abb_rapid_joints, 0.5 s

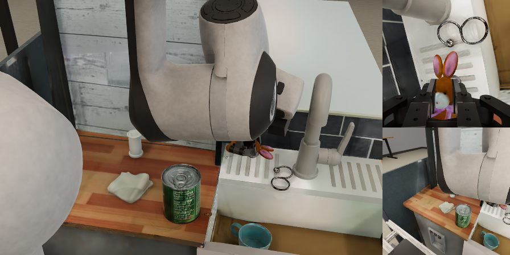R joints -22 21 -12 -152 -32 202 60, 450 -212 207, 44 -13 -89, -86 23 -45, 16. Camera -181 -221 639, 83 16 -54, 20 -98 0
MoveAbsJ [-22.3,20.8,-12.1,-152.4,-31.9,202.2,60.0], vmax, fine, tool0;
g_MoveTo 16.5;

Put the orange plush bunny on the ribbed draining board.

MoveAbsJ [-21.6,28.0,-11.3,-147.3,-30.3,204.2,61.0], vmax, fine, tool0;
g_MoveTo 0.0;
